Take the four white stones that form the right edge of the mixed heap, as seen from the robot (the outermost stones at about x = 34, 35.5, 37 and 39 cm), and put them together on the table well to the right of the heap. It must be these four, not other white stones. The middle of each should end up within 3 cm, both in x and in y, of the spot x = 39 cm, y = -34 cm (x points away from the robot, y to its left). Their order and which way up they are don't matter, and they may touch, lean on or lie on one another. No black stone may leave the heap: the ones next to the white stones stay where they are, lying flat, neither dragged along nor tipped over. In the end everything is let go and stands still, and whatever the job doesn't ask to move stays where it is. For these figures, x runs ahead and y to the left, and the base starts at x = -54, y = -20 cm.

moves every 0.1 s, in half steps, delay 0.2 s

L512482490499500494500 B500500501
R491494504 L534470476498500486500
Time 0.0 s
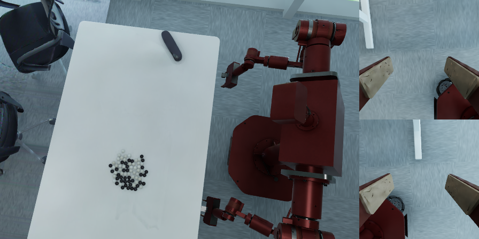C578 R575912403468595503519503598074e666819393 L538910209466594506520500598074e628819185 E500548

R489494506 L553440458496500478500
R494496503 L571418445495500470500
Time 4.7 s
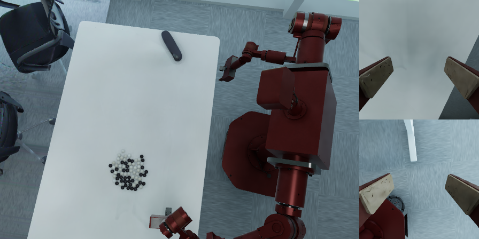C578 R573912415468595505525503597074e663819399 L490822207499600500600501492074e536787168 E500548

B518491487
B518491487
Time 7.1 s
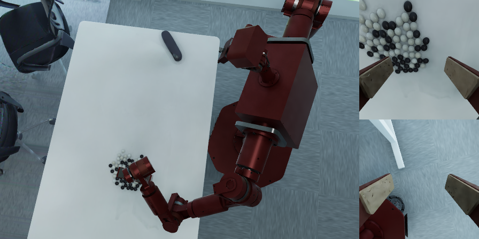C578 R571912447470595510541503591074e657819417 L455822255499600500597501476074e495787208 E500548

B518492486
B518492486
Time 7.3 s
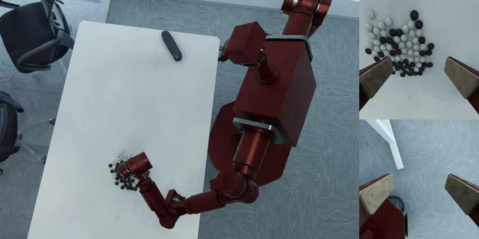C578 R571912449470595511542503591074e657819418 L454822258499600500597501475074e492787211 E500548

B518492486
B518491486
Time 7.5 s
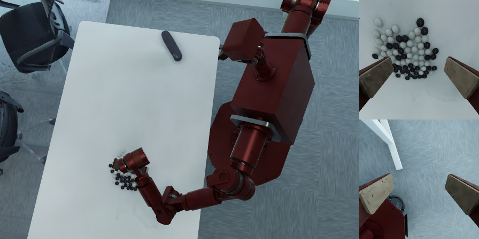C578 R571912451470595511543503590074e656819419 L451822262499600500596501473074e489787215 E500548

B518491486
B518491486
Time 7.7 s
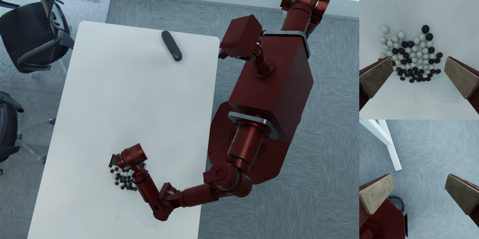C578 R571912454470595511544503590074e656819420 L449822266499600500596501472074e486787219 E500548

B518492486
B518492486
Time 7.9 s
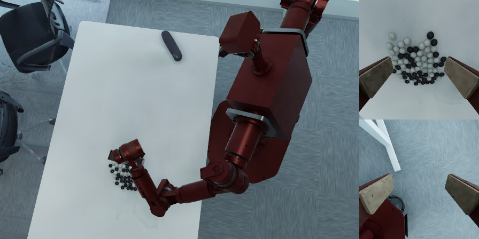C578 R571912457470595512545503589074e656819422 L446822271499600500596501471074e483787223 E500548

B518492487
B518492487
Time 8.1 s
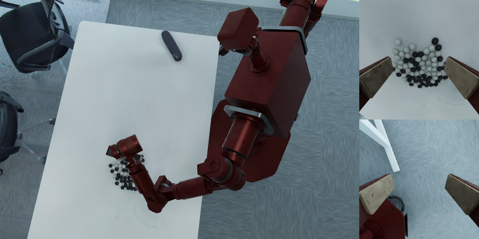C578 R571912460470595512547503588074e656819424 L443822276499600500595501469074e479787227 E500548

B518492486
B514494490
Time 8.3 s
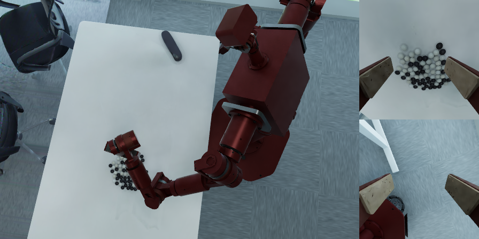C578 R572912462470595513548503588074e655819425 L442822279499600500595501468074e477787230 E500548

B510496494
B505498497
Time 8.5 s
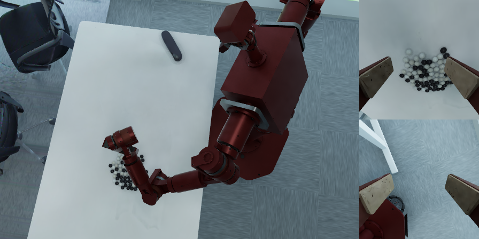C578 R572912465471595513549503587074e655819427 L439822284499600500594501467074e474787234 E500548

hold
hold
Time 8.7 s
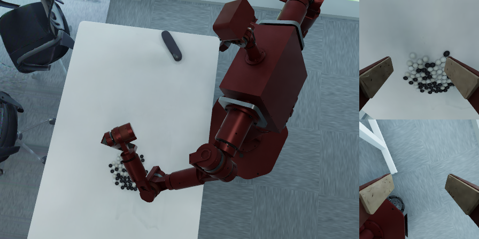C578 R572912466471595513550503587074e655819427 L438822286499600500594501466074e473787236 E500548

hold
hold
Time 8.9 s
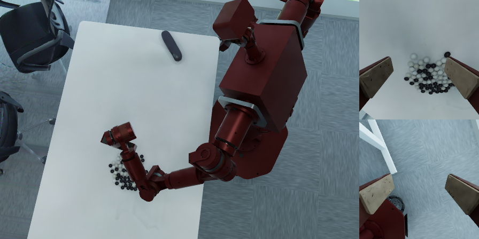C578 R572912466471595513550503587074e655819427 L438822287499600500594501466074e472787237 E500548

L514516501500512500460
L528534505500526500460
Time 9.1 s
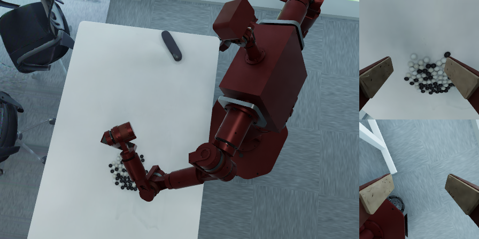C578 R572912466471595513550503587074e655819427 L438822287499600500594501466074e473788237 E500548

L544558505500542500473
L555574504500552500485
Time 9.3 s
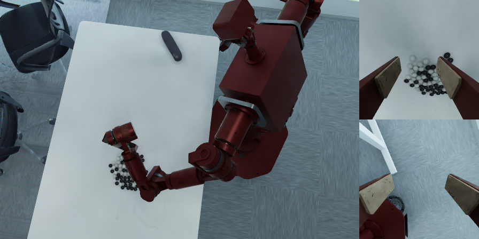C578 R572912466471595513550503587074e655819427 L440824288499600501592501460044e474789236 E500548

L532566487497538499494
L502552471497522499500
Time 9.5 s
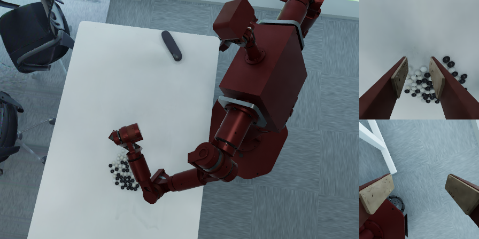C578 R573912466471595513550503587074e655819427 L447833289499600501580501440026e478791232 E500548

L484530472500508500500
L482518476
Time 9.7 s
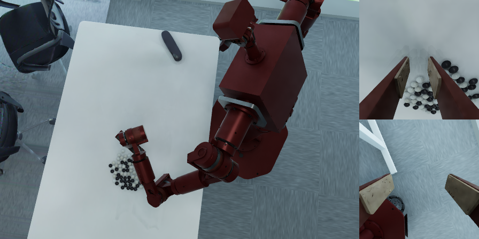C578 R573912466471595513550503587074e655819427 L448838287500600500575500434024e480792230 E500548

L490508487
L498502497
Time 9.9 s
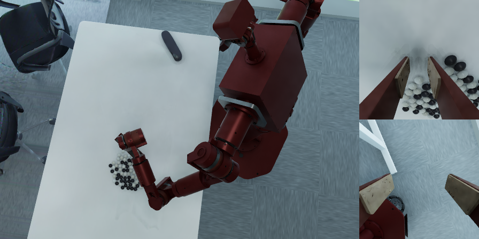C578 R573912466471595513550503587074e655819427 L446841284500600500573500432024e482792227 E500548

hold
hold
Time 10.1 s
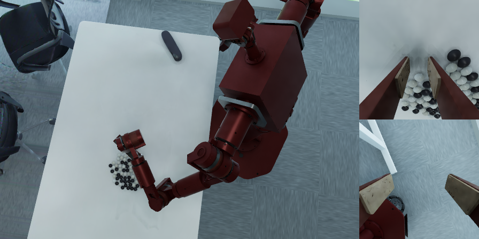C578 R573912466471595513550503587074e655819427 L446841283500600500574500432024e482792226 E500548

L492502493500496500500
L485506485500492500500
L486506483
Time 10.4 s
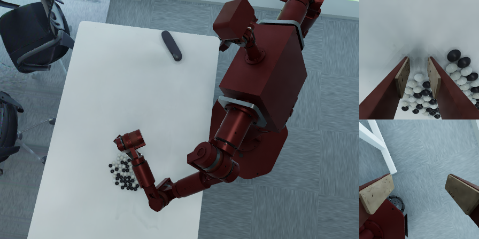C578 R573912466471595513550503587074e655819427 L445841283500600500574500433024e482792226 E500548

L489506483
L492504490
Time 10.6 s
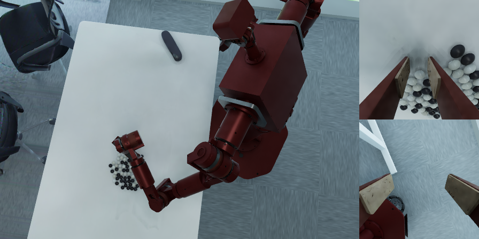C578 R573912466471595513550503587074e655819427 L443842281500600500576500435024e482791225 E500548

L494502494
L498500497500500500486
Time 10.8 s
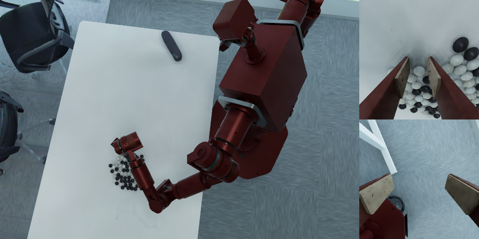C578 R573912466471595513550503587074e655819427 L443842280500600500576500435024e482791225 E500548

L500500500500500500486
L500500500500500500494
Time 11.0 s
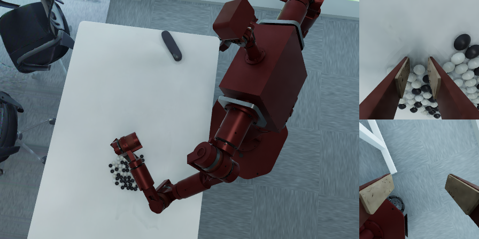C578 R573912466471595513550503587074e655819427 L442842279500600500576500435015e482791224 E500548

L500500500500500500495
L500500500500500500495
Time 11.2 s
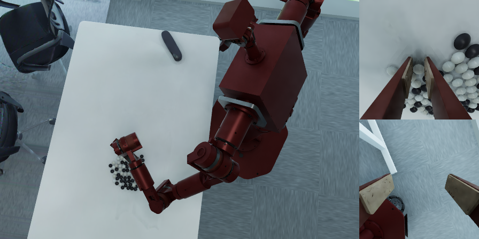C578 R573912466471595513550503587074e655819427 L442842279500600500576500435015e482791224 E500548

L501492502500500500505
L503484505
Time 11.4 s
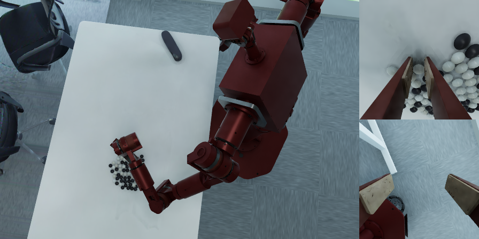C578 R573912466471595513550503587074e655819427 L442842279500600500576500435015e482791224 E500548

L510476513
L514470517
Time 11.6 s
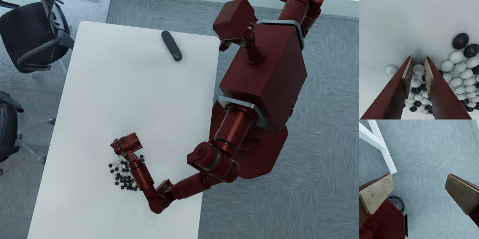C578 R573912466471595513550503587074e655819427 L442841279499600500576500435015e482791225 E500548

L510482510
L502494503
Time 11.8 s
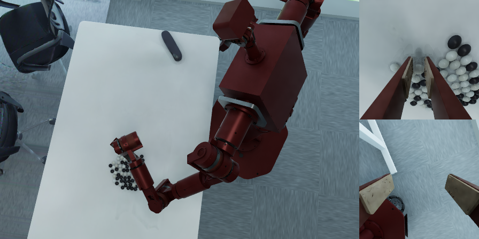C578 R572912466471595513550503587074e655819427 L443839280499600499576500435015e481790225 E500548

L501500502
hold
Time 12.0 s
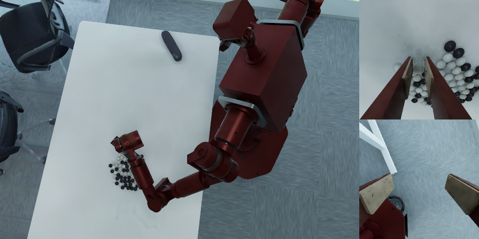C578 R573912466471595513550503587074e655819427 L444837281499600500576501435015e481790226 E500548

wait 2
L498500526
L498500549
L496498591
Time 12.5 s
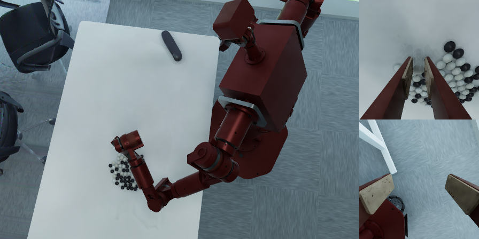C578 R572912466471595513550503587074e655819427 L444837283499600500576500435015e480791228 E500548

L494496622
L494494635
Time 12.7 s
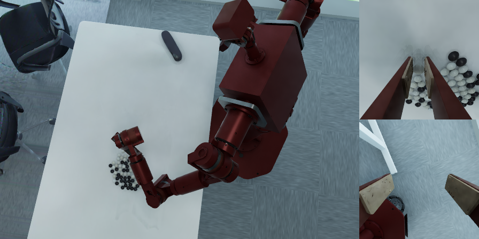C578 R572912466471595513549503587074e655819427 L444837288500600500576500436015e478791232 E500548

L493496638
L493496638
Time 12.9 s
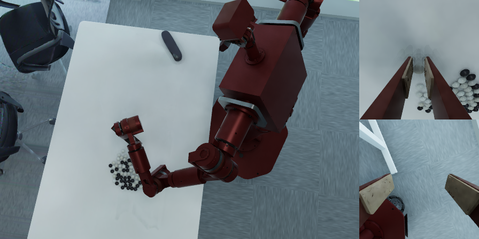C578 R572912466471595513549503587074e655819427 L444837301500600500577500436015e475792244 E500548

L493494638
L495496633
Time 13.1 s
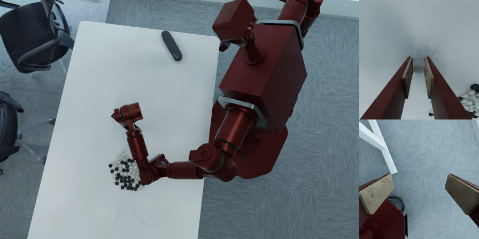C578 R572912466471595513549503587074e655819427 L443837319500600500577500436015e471791260 E500548

L496496625
L496508600
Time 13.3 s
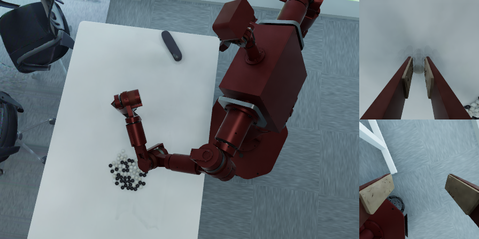C578 R572912466471595513549503587074e655819427 L442837330500600500576500436015e470789269 E500548

L498520579
L499526548
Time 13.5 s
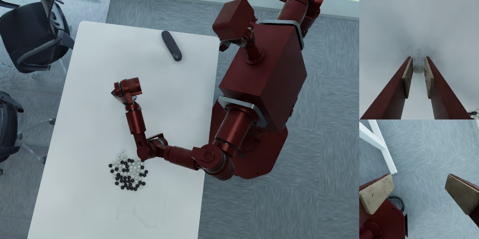C578 R572912466471595513549503587074e655819427 L441837345500600500576500436015e469785282 E500548

L500528525
L500516509500502500514
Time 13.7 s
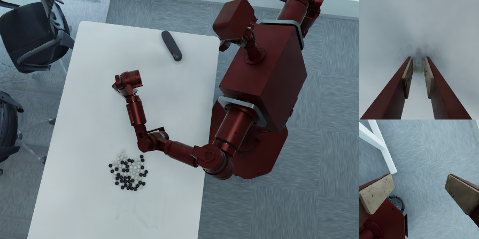C578 R573912466471595513550503587074e655819427 L441840351500600500576500436015e470784287 E500548

L501506502500502500508
hold
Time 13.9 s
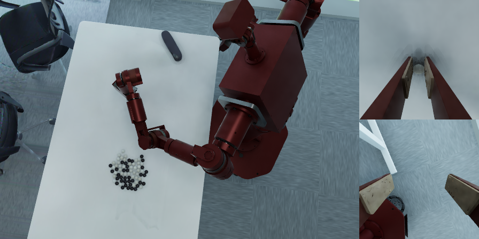C578 R573912466471595513550503587074e656819427 L441842352500600500576501435024e470784289 E500548

hold
hold
